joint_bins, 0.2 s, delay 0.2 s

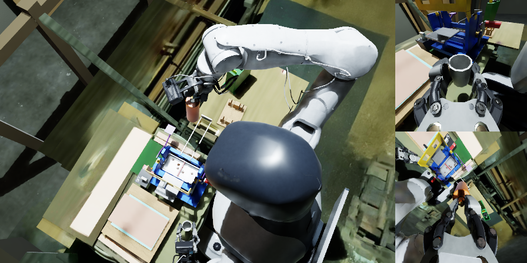R joints -82 58 115 -107 58 -20 69, 349 -191 537, 22 26 -94, 78 -63 1, 14. L joints 129 -40 -73 -103 86 -15 44, 175 175 126, 55 -82 -14, -83 -55 -4, 45. Camera 150 125 1337, 15 -27 -95, -87 -50 0

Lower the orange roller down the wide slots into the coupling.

123 134 135 133 132 127 128 0 117 119 134 146 134 129 135 75
